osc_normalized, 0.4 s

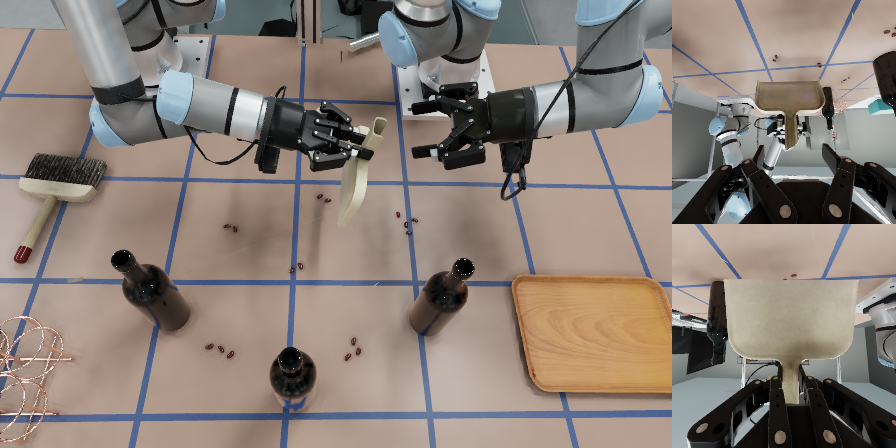R 405 124 235, 9 96 -26, -100 9 0, 26. L 410 192 283, -8 -93 -35, 100 -9 1, 87. Camera 872 47 801, -49 4 -87, 1 100 4

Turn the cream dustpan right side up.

[0.001, 0.000, 0.002, 0.000, 0.000, 0.000, 1.00, -0.002, -0.068, -0.021, 0.008, 0.004, 0.002, -0.10]
